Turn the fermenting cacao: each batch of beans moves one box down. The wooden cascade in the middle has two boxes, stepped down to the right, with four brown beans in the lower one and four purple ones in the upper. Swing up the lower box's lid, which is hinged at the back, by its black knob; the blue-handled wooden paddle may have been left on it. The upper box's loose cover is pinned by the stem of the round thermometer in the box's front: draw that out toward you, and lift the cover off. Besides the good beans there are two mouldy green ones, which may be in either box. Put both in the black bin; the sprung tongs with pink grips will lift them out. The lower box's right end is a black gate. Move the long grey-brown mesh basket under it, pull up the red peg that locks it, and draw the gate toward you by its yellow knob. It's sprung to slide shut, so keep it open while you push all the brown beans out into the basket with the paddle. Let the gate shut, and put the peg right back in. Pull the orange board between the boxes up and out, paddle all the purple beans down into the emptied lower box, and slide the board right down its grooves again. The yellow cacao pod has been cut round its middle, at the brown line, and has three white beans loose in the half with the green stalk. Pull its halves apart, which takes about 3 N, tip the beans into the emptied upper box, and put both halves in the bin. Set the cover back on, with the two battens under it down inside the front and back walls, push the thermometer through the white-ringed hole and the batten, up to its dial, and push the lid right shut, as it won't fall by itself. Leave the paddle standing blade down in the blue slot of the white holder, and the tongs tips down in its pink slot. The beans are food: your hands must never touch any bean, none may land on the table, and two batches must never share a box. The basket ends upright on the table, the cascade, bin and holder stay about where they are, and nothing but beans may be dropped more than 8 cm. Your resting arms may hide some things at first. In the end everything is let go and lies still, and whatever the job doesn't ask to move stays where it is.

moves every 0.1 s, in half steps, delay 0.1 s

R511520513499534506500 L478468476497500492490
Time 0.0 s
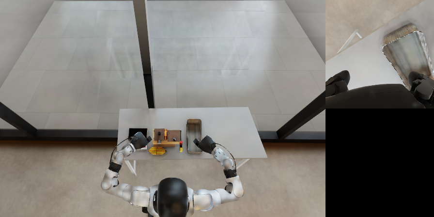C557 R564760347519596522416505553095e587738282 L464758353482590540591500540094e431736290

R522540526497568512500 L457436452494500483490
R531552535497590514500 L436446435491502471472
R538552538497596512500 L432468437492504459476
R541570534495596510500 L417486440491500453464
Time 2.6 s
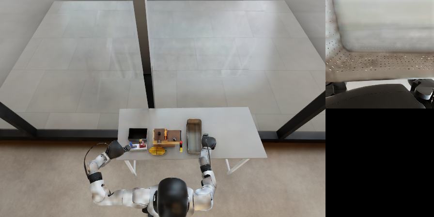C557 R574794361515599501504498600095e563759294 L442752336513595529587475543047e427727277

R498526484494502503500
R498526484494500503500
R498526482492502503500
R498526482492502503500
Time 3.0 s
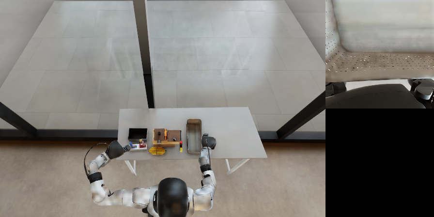C557 R574794361515599502504497600095e563759295 L442752336513595529587475543047e427727277

R498526482492502503500
R498528482492502503500
R498528482492502503500
R498528482492500503500
R498528482492500503500
R498528482492500503500
R496498500492502503500
R494466518492502503500
R483448530494500503500
R476440538
R462466522
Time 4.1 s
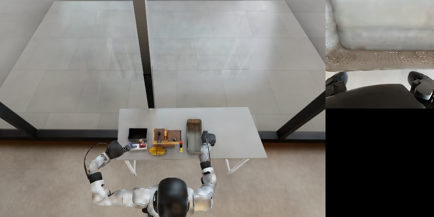C557 R572788365513599499504500600095e563756298 L442752336513595529587475543047e427727277

R451488509
R446502501498498500500
R445498503
R443500503500494500500
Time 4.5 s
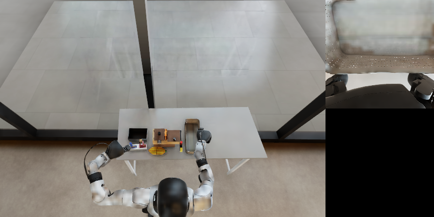C557 R564785367513599498504501600095e559755302 L442752336513595529587475543047e427727277

R443498504
R443500503500494500500
R443500503
R464502500
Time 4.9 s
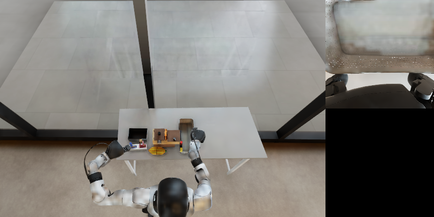C557 R554784368513599499500501600095e555756303 L442752336513595529587475543047e427727277

R482500500
hold
R496500500
R496500502
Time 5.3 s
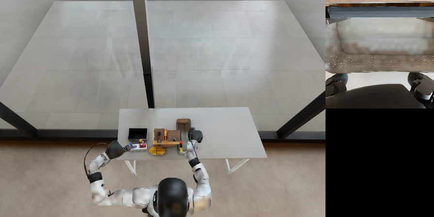C557 R552785367513599499500501600095e552756304 L442752336513595529587475543047e427727277

R496500502
hold
hold
hold
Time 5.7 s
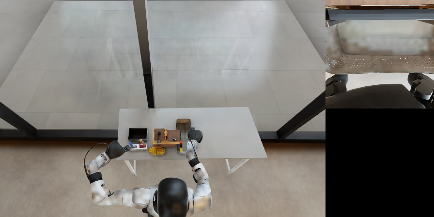C557 R551785368513599499500501600095e553756304 L442752336513595529587475543047e427727277

hold
R506480497
R513460493
R517444494
R515444491
R487428465502484496500
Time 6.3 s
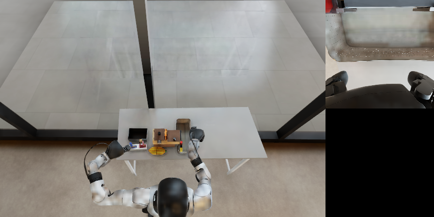C557 R553778367513599499500501600095e556755303 L442752336513595529587475543047e427727277

R462412438507468491500
R424412432515444485490
R402426438518430482490
R392448451518420478481
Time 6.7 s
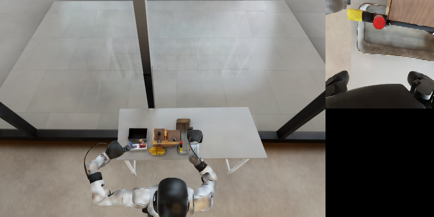C557 R546763358519598509477496597093e563754301 L442752336513595529587475543047e427727277

R391462459520418476486
R389470467520416476481
R390470469520416476486
R392474471519418474480
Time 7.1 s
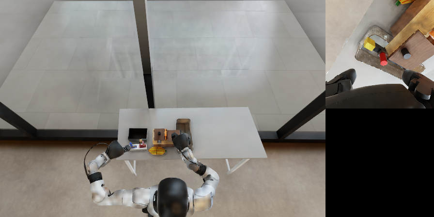C557 R526755352522592533432490573074e564752302 L442752336513595529587475543047e427727277

R392478471519418474486
R393490480516418475482
R395502486516418475487
R410544515512428479490
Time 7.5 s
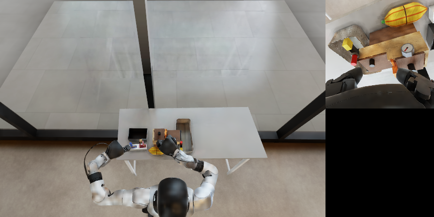C557 R505750348512582556404496527054e562746308 L442752336513595529587475543047e427727277

R424578541510440481494
R460566538503466488500
R493534525501490494500
R503506508
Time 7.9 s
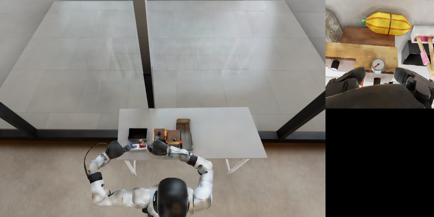C557 R493760352501577563400506494047e556743312 L442752336513595529587475543047e427727277

R503496506
R504496504
R502494504
R502494504
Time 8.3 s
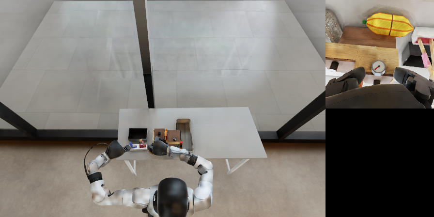C557 R493760353501577564400506493047e556743312 L442752336513595529587475543047e427727277

R502498502
hold
hold
hold
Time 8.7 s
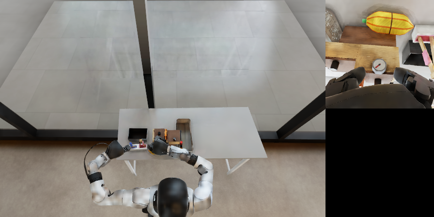C557 R493760353501577563400505494047e556743312 L442752336513595529587475543047e427727277

hold
R500512504
R499522510
R501530514
R500532516
R501522510
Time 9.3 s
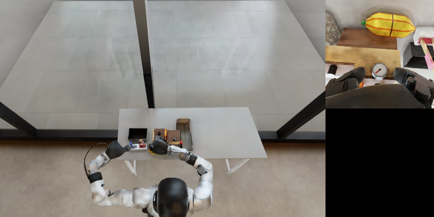C557 R493763355500578563400505495047e556744312 L442752336513595529587475543047e427727277

R501510506
hold
hold
R500502500500500498473
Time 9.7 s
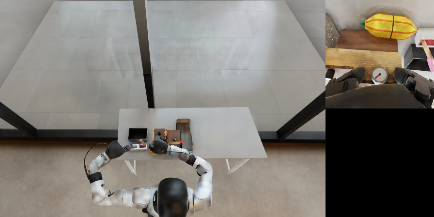C557 R493765356501578563400505495047e555745311 L442752336513595529587475543047e427727277

R500502500500500498473
R500500500500500500480
R500500500502500500491
hold
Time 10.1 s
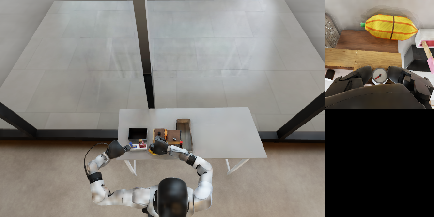C557 R493766356501578562400505495024e555745311 L442752336513595529587475543047e427727277

hold
hold
R501498494500500500507
R499498486
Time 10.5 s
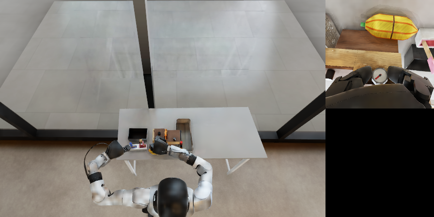C557 R493765356501578563400505495024e555745311 L442752336513595529587475543047e427727277

R498500482
R498500478
R498500478
R498500478
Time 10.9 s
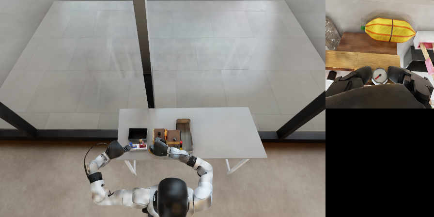C557 R493765353501578563400505496024e556746310 L442752336513595529587475543047e427727277

R496500476
R497500472
R498498480
R498498480
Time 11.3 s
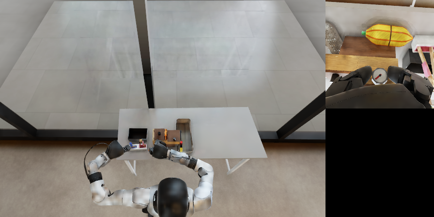C557 R493765349501578563400505496024e557748309 L442752336513595529587475543047e427727277

R498500482
R498500480
R499500486
R499500486500498500490
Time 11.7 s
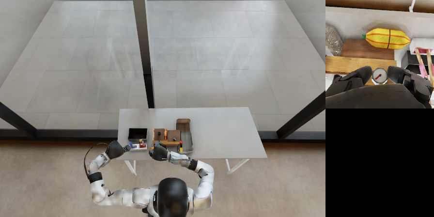C557 R493765346501578563400505495024e558748308 L442752336513595529587475543047e427727277

R501500486
R502502482
R503504488
R503504494
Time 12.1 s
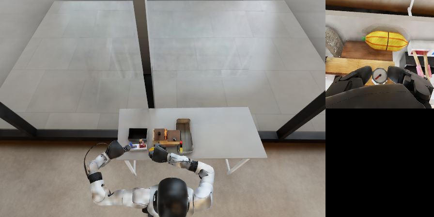C557 R493765344500578563400504494024e558749308 L442752336513595529587475543047e427727277

R502502498
R502504498
R502504500
hold
